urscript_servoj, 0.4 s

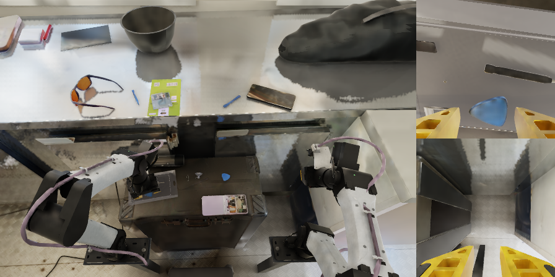R joints -16 49 41 -52 -9 -16, 214 -343 131, 50 2 -86, 4 -100 0, 21. L joints -20 85 42 -48 1 -38, 199 236 16, -2 0 -100, 30 -95 -1, 44. Camera -126 15 859, 56 -1 -83, -1 -100 1
servoj([-0.2837, 0.8614, 0.7085, -0.9153, -0.1545, -0.2758]) # right
rq_move(199) # right
servoj([-0.3546, 1.4836, 0.7264, -0.8380, 0.0141, -0.6570]) # left
rq_move(136) # left

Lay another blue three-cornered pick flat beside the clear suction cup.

rq_move(200) # right
servoj([-0.3569, 1.5030, 0.7178, -0.8296, 0.0123, -0.6685]) # left
rq_move(141) # left
